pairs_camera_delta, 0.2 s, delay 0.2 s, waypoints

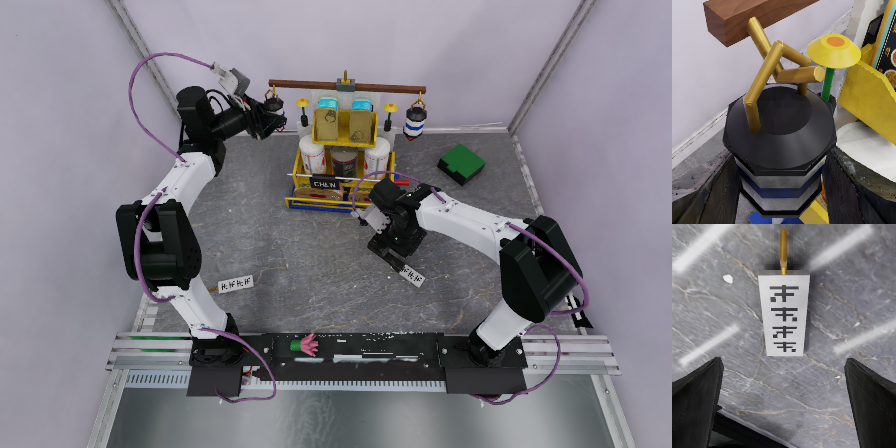R 178 88 839, -3 44 90, 61 -70 37, 69. L -151 -277 796, 77 -55 32, 64 64 -43, 42. Camera 857, -3 -49 -87

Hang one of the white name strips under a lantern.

R: position x=+0 y=+1 z=+0 rotation rx=-0.2 ry=+0.1 rz=-0.2 grip=+1 | L: position x=+4 y=-1 z=+7 rotation rx=+0.4 ry=+0.6 rz=+0.8 grip=-42
